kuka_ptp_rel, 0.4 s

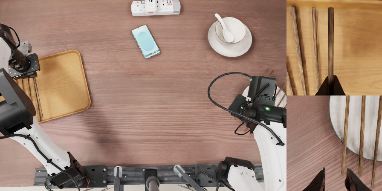R joints -11 61 37 -47 6 22, 215 -308 90, 30 -17 -94, -58 -82 -4, 20. L joints 25 123 94 -61 1 11, 369 435 44, 1 -1 -100, 29 -96 1, 4. Camera 16 18 889, 30 1 -95, -1 -100 -1

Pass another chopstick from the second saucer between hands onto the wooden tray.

R: PTP_REL {A1 -0.66, A2 0.96, A3 -2.19, A4 3.53, A5 -0.21, A6 -0.47}
R: GRIP(19.3)
L: PTP_REL {A1 0.09, A2 0.83, A3 -1.37, A4 2.36, A5 -0.04, A6 -0.20}
L: GRIP(0.0)
